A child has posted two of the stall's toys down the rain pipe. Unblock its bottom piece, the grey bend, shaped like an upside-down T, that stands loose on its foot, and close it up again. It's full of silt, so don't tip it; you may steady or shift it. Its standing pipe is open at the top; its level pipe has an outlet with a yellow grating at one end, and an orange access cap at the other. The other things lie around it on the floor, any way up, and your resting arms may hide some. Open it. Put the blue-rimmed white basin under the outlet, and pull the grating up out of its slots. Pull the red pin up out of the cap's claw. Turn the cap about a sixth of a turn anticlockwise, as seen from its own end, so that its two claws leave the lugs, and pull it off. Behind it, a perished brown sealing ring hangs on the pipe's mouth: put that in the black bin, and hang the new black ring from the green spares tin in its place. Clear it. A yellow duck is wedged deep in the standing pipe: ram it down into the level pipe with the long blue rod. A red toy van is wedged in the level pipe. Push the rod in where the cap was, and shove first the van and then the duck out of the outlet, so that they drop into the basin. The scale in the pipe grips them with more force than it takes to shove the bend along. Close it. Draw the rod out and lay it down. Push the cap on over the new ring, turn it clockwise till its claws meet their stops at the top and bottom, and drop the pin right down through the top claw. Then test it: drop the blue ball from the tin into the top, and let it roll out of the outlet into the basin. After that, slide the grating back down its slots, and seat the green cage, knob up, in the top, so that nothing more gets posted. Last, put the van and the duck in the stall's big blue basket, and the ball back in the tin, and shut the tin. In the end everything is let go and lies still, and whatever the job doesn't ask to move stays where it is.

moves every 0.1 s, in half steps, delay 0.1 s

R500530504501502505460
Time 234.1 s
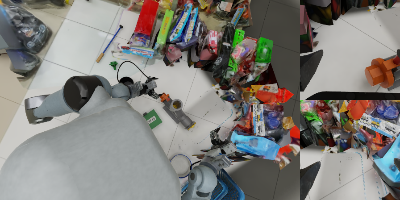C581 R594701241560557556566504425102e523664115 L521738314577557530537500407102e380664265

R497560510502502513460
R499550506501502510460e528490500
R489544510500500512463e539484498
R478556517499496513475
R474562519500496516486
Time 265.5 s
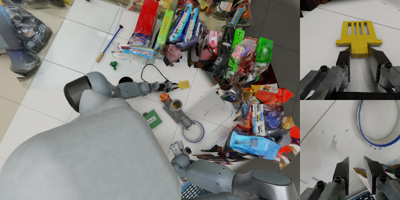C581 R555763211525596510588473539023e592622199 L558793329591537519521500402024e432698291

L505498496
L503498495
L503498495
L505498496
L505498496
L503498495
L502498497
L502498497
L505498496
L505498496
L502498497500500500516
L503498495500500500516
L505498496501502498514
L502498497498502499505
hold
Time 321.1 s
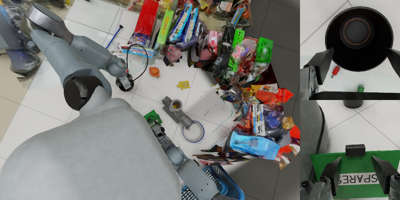C581 R498763252456571555582506557045e580654162 L455771324501600500415501448074e395627341

R491484506485500491500e501506514
R491488506493500496500
R490492505
hold
hold
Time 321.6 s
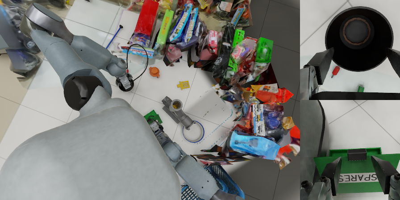C581 R497760253461578548582506557045e581654165 L455771324501600500415501448074e395627341

hold
R499506506
R497510510
R495512509
R493512508
R493512508
R493512508
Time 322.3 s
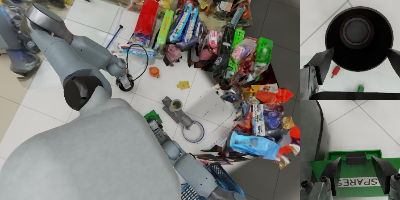C581 R496762255461578548582506557045e581656167 L455771324501600500415501448074e395627341

R495508504
R497504501
hold
hold
R500500500502500501460
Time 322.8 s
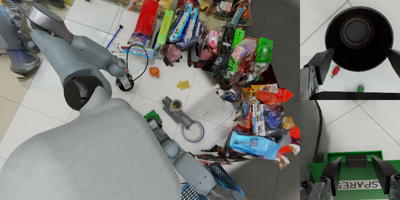C581 R496763256461578548582506557045e580657168 L455771324501600500415501448074e395627341

R500500500502500501460
R499502497500500500466
R501502498500500500472
R501502498500500500472
R499502497500500500472
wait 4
R507488488508500507490
R512474479518500513490
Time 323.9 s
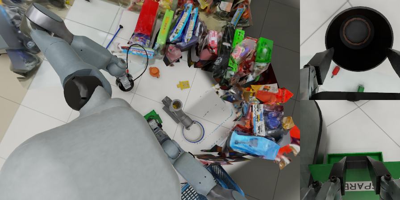C581 R495763256460577550582506557030e580657167 L455771324501600500415501448074e395627341

R521478473523500516490
R521484473526500518490
R525492471526500518490
R523496470522502518490
R514500480513502510490
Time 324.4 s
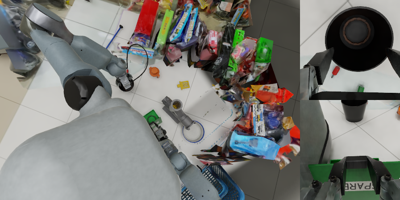C581 R500758250449556565581506558030e579652155 L455771324501600500415501448074e395627341

R512502484512500507490
R511498486514500511490
R513504482513500510490
R510504487510500506490
R508502491510500506490e483516485
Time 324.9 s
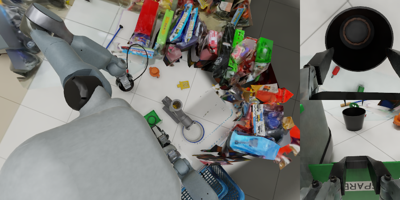C581 R502759246445543571581506559030e576654151 L455771324501600500415501448074e395627341

R507500492511500509490e482518484
R510502492511500509490
R508504491509500505490
R505504496
R503504499e492506493
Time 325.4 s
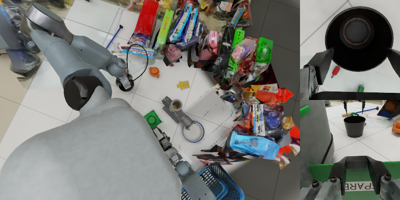C581 R504759244442533575580505560030e573657149 L455771324501600500415501448074e395627341

Re494504494
hold
hold
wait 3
R502502501500500500516 L517502475496508500507
R502502501500500500516 L534504451492516498507
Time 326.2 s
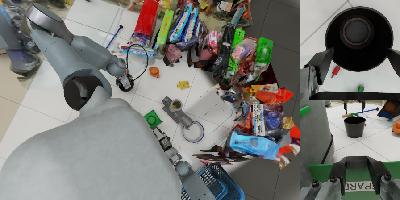C581 R504759244442533575580505560030e573658149 L455771324501600500415501448074e395627341

R503502499500500500514 L546504435490518497505
R499496502502500501505 L546504435489518498500
R496494502e487504483 L547504437488518497500
R500476496e487490467 L547506442490518497500
R509460489 L545506441490518497500
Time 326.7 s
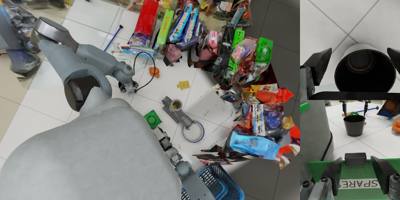C581 R504760243442533575580505560044e572657147 L465773309501600491407498463080e395641336

R509450489 L544506438488518497500
R510440487 L546508444489518498500
R512430479 L547512445492520498500
R513428478e484448441 L545512445490518497500
R510434483e479454445 L543514444489518498500
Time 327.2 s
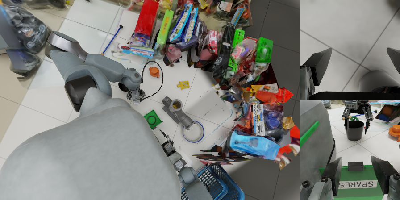C581 R508748238442534574580506559044e571648137 L476774294501598482402497480080e400656332

R510438487 L544516450491518499500
R507442488 L545514448489518498500
R505464496 L544516450489518498500
R501482503 L544518450491520499500
R498490503 L544518450491520499500
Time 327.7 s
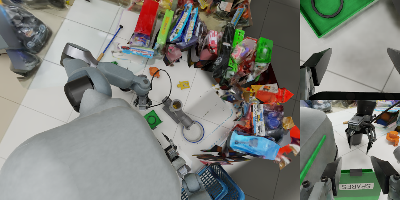C581 R510737234443533575580506559044e567639128 L486778280498596473400498497080e409670327

R498492503 L545520452492518498500
R498494503e491504492 L539520458492516498500
R498494503e489504491 L532518463493514500500
R497496501 L525516473495512501500
R497496501 L523512477496510500500
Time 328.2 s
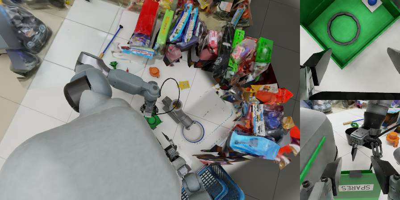C581 R511737234443533575580505559044e566639127 L496782268495594466401499512080e420681322

R497496501 L518510483496508500500e532506510
R497496501 L513508487497506501500e528502515
R497496501 L511508493500506500500
R497496501 L510506492498504499500
L507506488498504499500
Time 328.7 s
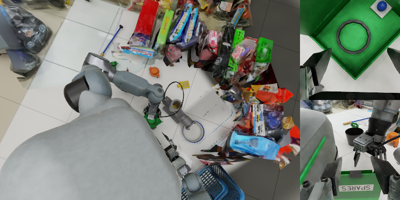C581 R510737234442533575580505559044e566639126 L500783264493593464402500518080e427683323

L508506491498504499500
L509506489497506501500e523500509
Re489504491 L506504494e521496515
Re489504491 L504502500
hold
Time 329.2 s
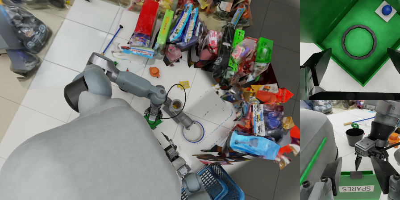C581 R510736234442532575580505560044e565639126 L502784262492592462402501522080e430684324

L498502503
L498502503
hold
hold
hold
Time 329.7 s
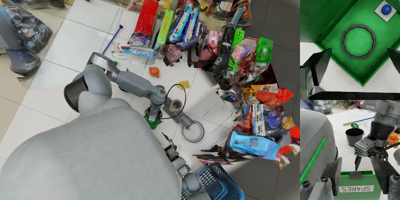C581 R510736234442532575580505559044e565640125 L502784262492592462402500522080e431684324

L498518496
L495534492
L495526492
L494522491
L498522492
L496522488
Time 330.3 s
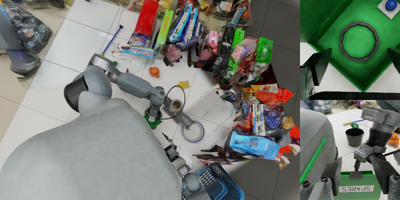C581 R510736234442532575580505559044e565640125 L501790261492593463402500521080e431685322

L496514491
L496510491
L498512492
L497514489
L496514491
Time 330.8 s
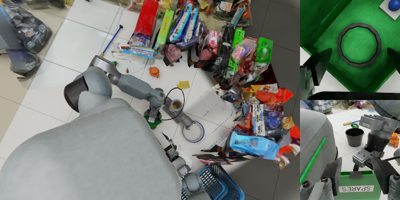C581 R510736234442532575580505559044e565640125 L501794260492592463402500521080e432686321

L496512491
L498506492
L499502495
L500500496
hold
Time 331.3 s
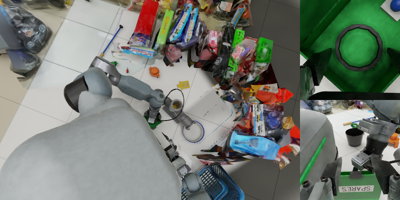C581 R510736234442532575580505559044e565640125 L500796259492592463402500521080e432687320

hold
hold
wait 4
L500500500500500500460
L500500500500500500460
L500500500500500500460
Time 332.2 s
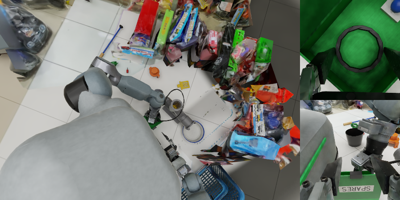C581 R510736234442532575580505559044e565640125 L500796259492592463402500522069e432687320

L500500500500500500460
L500500500500500500460
L500500500500500500460
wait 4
L500472500
L500444500
